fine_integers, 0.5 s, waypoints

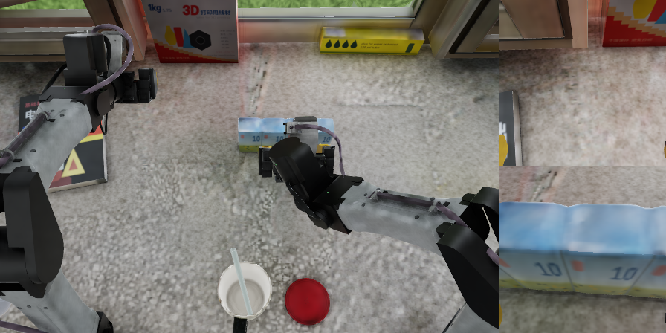R 389 -47 77, 81 7 -58, 6 -100 -3, 94. L 520 310 144, 75 0 -66, 0 -100 0, 94. Camera -9 42 800, 44 0 -90, 0 -100 0
38857,-4696,7693,-27403,-573,-14149,9364,52009,30976,14446,28661,-48,12864,9355

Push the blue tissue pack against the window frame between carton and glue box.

39055,-6106,3228,-28118,-131,-14216,9366,52017,30961,14463,28685,-32,12851,9376
